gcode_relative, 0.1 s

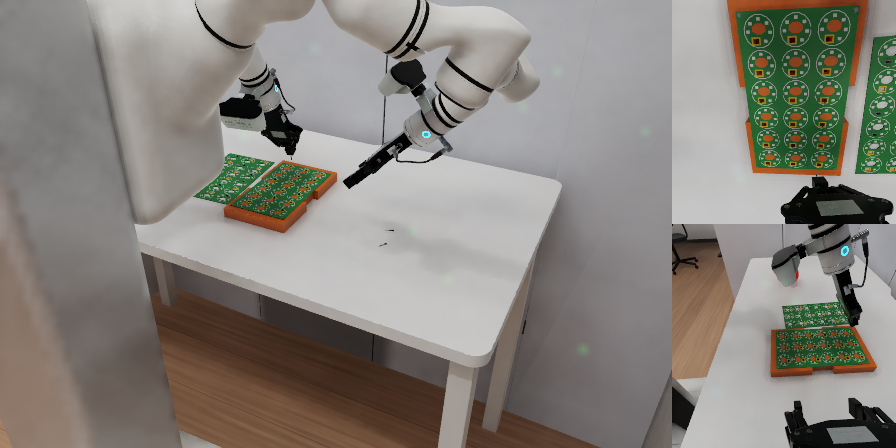R 336 -174 120, 0 71 -71, 100 0 -1, 60. L 458 39 67, 42 -10 -90, 0 99 -11, 1. Camera -561 -571 642, 75 37 -54, 44 -90 0

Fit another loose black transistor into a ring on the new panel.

T1 G91 G1 X0.1 Y0.8 Z-0.2 A0.0 B0.0 C0.0 S61.8
T2 G91 G1 X1.1 Y1.6 Z-5.8 A1.8 B-0.1 C-0.2 S0.0
